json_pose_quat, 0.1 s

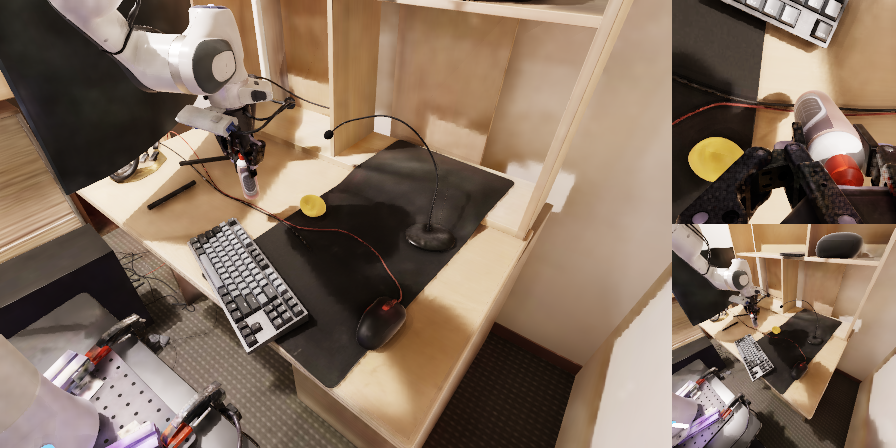R 574 156 148, 1 -2 -100, -3 100 -2, 41. Camera 89 -464 619, 61 45 -65, 58 -81 -1
{"arm": {"position": [0.574, 0.156, 0.148], "rotation": [0.003, -0.017, 1.000, -0.010], "gripper": 0.041}}

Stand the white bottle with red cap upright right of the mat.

{"arm": {"position": [0.572, 0.161, 0.149], "rotation": [-0.002, -0.017, 1.000, -0.001], "gripper": 0.001}}
